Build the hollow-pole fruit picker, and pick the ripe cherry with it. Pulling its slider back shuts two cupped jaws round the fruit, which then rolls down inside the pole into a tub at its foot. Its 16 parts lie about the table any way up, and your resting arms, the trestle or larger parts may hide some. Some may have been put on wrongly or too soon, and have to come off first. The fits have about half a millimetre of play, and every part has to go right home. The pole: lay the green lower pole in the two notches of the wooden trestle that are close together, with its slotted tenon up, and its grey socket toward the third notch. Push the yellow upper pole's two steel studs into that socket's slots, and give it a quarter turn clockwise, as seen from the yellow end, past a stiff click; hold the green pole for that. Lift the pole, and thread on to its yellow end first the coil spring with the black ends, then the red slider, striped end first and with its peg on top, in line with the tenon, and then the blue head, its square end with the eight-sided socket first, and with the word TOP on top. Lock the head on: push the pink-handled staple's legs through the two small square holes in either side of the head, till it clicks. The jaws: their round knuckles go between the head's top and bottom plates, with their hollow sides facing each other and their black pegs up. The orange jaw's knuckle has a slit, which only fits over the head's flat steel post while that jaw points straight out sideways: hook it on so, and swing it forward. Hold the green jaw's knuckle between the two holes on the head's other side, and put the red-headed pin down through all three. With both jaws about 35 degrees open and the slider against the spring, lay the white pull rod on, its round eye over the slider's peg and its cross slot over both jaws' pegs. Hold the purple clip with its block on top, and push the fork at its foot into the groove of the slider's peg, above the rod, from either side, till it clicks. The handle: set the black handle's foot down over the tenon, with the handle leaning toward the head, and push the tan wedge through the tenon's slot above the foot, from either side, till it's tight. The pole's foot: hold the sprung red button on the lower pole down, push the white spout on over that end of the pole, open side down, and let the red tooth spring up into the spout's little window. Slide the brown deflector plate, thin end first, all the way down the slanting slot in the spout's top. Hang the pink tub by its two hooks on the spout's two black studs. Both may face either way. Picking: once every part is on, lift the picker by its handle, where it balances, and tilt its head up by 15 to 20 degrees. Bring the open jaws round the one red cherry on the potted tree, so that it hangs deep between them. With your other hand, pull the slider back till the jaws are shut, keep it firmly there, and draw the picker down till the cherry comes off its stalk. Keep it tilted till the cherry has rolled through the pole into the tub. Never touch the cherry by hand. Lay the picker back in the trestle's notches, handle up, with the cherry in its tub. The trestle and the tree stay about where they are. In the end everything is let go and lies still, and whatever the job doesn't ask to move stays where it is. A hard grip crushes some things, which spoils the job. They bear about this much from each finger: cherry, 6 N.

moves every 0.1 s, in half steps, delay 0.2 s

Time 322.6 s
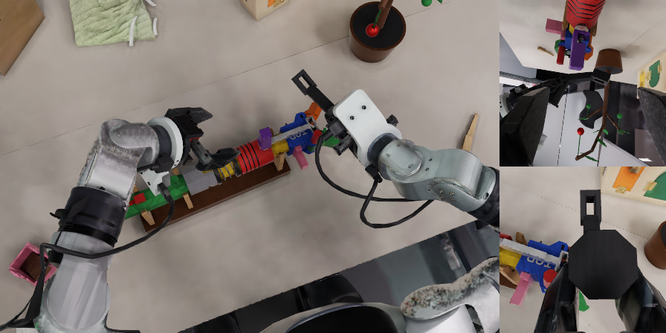C573 R526693332457555572576479562022e585669281 L484686319567565537441515580066e450645259

R476496490492482491490 L473490493483470467500
R478496491492482491490 L474490496483468469500
R478498491492482491490 L476490496480468470500
R479496493492482491490 L473488498480466472500
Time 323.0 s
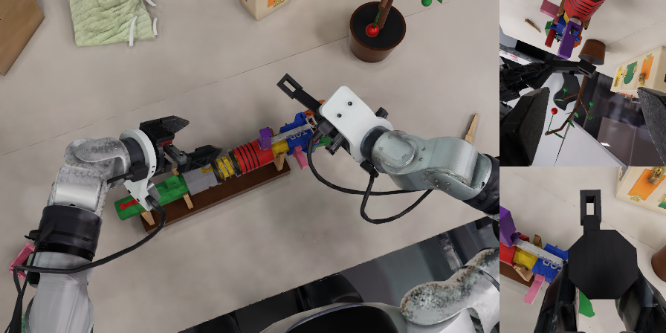C573 R521691330452559565567477571022e582667284 L478685317569557544431534564066e446646255

R479494493492482491490 L475488498480466472500
R482494496495484490490 L477488499479464474500
R480494496495484490490 L481486500478464476500
R480494496495482490490 L483486501478464478500
